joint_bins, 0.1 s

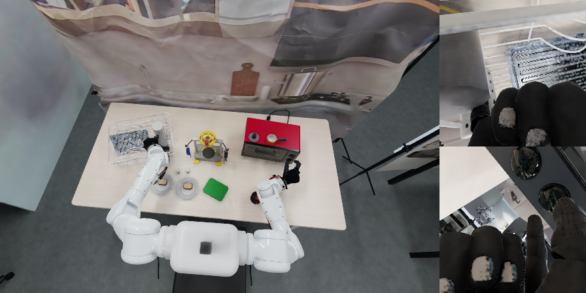R joints -88 -61 68 -79 8 26 -76, 497 -434 145, 100 3 0, -3 100 0, 22, tips -4 -139 191, 3 -171 186, -4 -127 90, 6 -125 86, 10 -126 69. L joints 67 -54 -58 -79 63 40 -27, 561 371 89, 20 -17 -97, 67 74 1, 76, tips -62 104 189, -48 202 188, -11 134 94, -1 132 79, 10 126 67. Camera -47 -36 1305, 46 2 -89, 7 -100 1

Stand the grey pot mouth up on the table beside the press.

125 124 134 127 122 128 132 69 128 128 128 128 128 128 128 128 128 128 128 128 128 128 128 127 132 127 121 129 129 121 93 128 128 128 129 127 128 128 128 128 128 128 128 128 128 128
